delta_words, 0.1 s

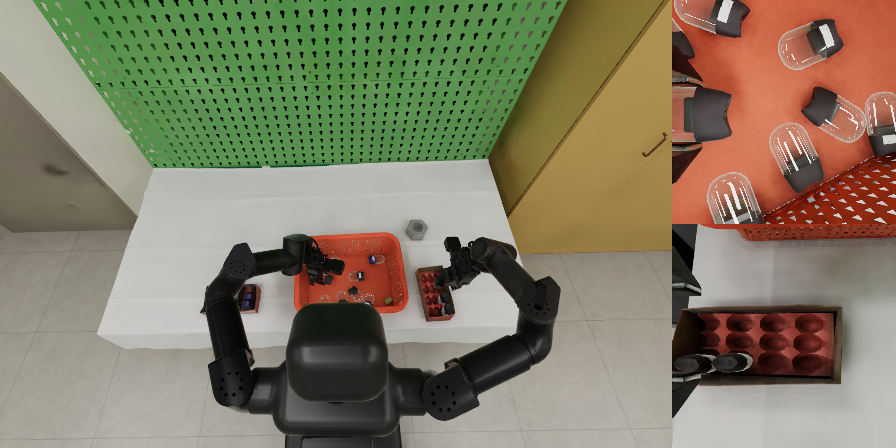R 377 1232 476, -10 99 -2, 99 10 6, 54. L -82 1334 562, 23 97 -8, -39 2 -92, 40. Camera 1403, -2 85 53, 100 2 0

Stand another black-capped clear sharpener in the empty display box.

R left 14 up 9 away 6 ccw 1 tipleft 4 open 1 L right 19 up 13 near 5 ccw 2 tipright 3 close 40
